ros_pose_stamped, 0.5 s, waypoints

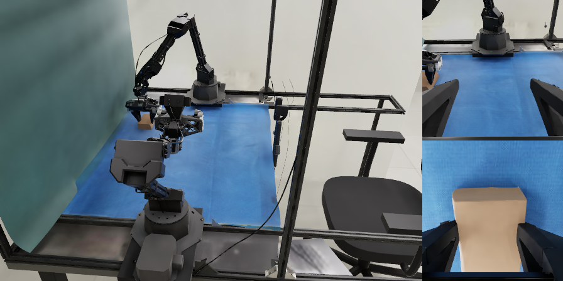R 243 -181 23, 1 1 -100, 100 0 1, 46. L -4 168 264, -1 -100 0, -100 1 0, 72. Camera -200 1171 775, 9 -85 -52, -99 -10 0
right_pose: {position: {x: 0.2430, y: -0.1807, z: 0.0227}, orientation: {x: -0.707, y: -0.707, z: -0.008, w: 0.003}}
right_gripper: {position: 0.0458}
left_pose: {position: {x: -0.0038, y: 0.1681, z: 0.2638}, orientation: {x: 0.499, y: -0.502, z: 0.499, w: 0.501}}
left_gripper: {position: 0.0716}

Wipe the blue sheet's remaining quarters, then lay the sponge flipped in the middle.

right_pose: {position: {x: 0.2043, y: -0.1495, z: 0.0567}, orientation: {x: -0.710, y: -0.704, z: -0.001, w: -0.001}}
right_gripper: {position: 0.0252}
left_pose: {position: {x: -0.0037, y: 0.1683, z: 0.2638}, orientation: {x: 0.498, y: -0.502, z: 0.499, w: 0.500}}
left_gripper: {position: 0.0726}
